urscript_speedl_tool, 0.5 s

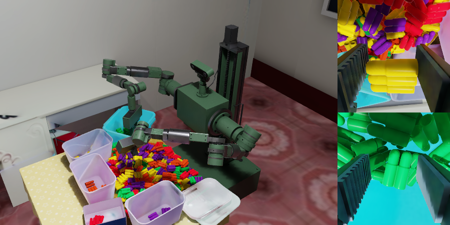R -207 1234 1601, 0 100 0, 39 0 92, 42. L -208 1134 1302, -33 87 37, -82 -8 -57, 42. Base. Camera 1306, 0 56 83, 100 0 0

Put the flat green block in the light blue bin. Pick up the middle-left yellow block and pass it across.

speedl(in_tool([0.003, -0.001, -0.053, -0.01, 0.00, 0.01]), a=5) # right
rq_move(130) # right
speedl(in_tool([0.000, 0.000, 0.000, 0.00, 0.00, 0.00]), a=5) # left
rq_move(169) # left
set_base([0.000, 0.000, 0.000])
